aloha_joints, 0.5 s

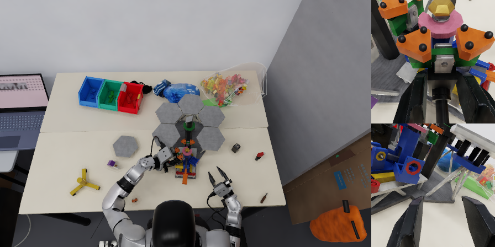R joints 7 -14 -17 -11 -3 -18 37, 286 -162 87, 88 47 2, 41 -79 46, 39. L joints -56 44 -38 0 -47 37 -31, 344 -1 102, 37 -81 -46, -91 -42 0, 26. Camera -16 -21 1102, 47 -2 -88, -1 -100 1
[-0.979, 0.765, -0.658, -0.002, -0.822, 0.649, -0.544, 0.32, 0.125, -0.238, -0.296, -0.197, -0.047, -0.321, 0.638, 0.48]

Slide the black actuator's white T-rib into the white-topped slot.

[-0.974, 0.761, -0.667, 0.001, -0.812, 0.647, -0.546, 0.00, 0.125, -0.238, -0.296, -0.197, -0.047, -0.321, 0.638, 0.48]
